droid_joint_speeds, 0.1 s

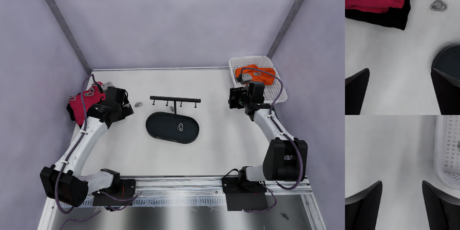R joints -3 79 52 -11 -11 -9, 390 -299 152, 79 14 -59, 19 -98 1, 53. L joints -17 68 64 -50 -26 -34, 289 275 205, 64 26 -72, 42 -91 5, 84. Camera -177 13 955, 52 1 -86, -1 -100 -2

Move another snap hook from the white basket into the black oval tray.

[-0.50, 0.91, 1.21, -0.70, -0.35, -0.65, 0.29, 0.00, 0.00, 0.00, 0.00, 0.00, 0.00, 0.00]
